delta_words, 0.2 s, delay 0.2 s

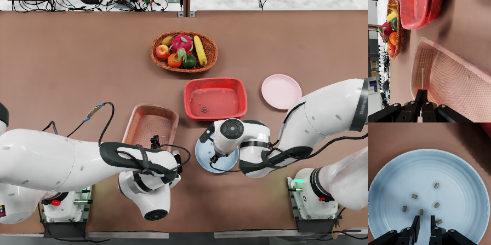R 157 1016 227, 2 100 2, 64 -2 76, 21. L -118 912 267, -9 57 81, 6 82 -57, 4. Camera 1049, 0 94 35, 100 0 0

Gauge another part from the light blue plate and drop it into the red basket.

R left 6 down 13 near 4 tipnear 1 cw 1 tipleft 1 L close 4
